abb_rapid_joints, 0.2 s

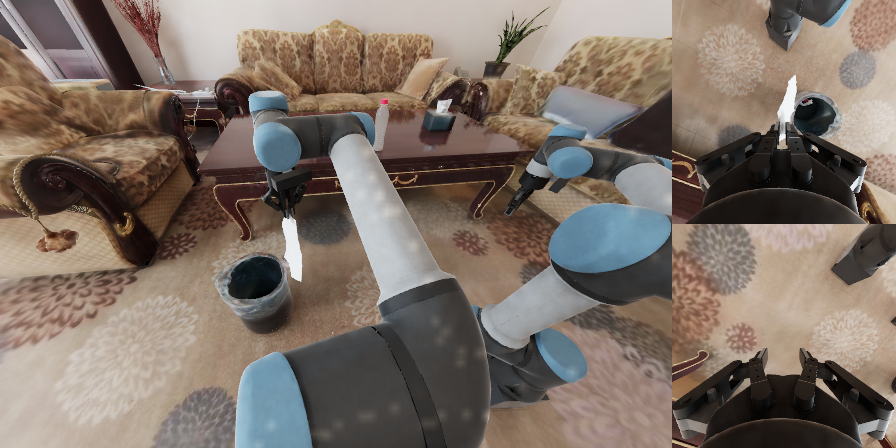R joints -210 -95 98 -93 -90 -245, 460 -360 472, 0 -1 -100, -58 82 -1, 51. L joints -166 -105 91 -76 -90 160, 324 469 575, 1 0 -100, -56 83 0, 9. Camera -164 346 972, 74 -3 -68, -3 -100 1
T_ROB_R: MoveAbsJ [-209.9,-95.4,97.9,-92.8,-90.1,-245.0], vmax, fine, tool0;
T_ROB_R: g_MoveTo 50.9;
T_ROB_L: MoveAbsJ [-165.7,-105.1,90.8,-75.8,-90.2,160.1], vmax, fine, tool0;
T_ROB_L: g_MoveTo 8.8;

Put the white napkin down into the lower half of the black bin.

T_ROB_R: g_MoveTo 50.8;
T_ROB_L: MoveAbsJ [-151.4,-94.2,79.3,-75.1,-90.2,174.4], vmax, fine, tool0;
T_ROB_L: g_MoveTo 0.3;
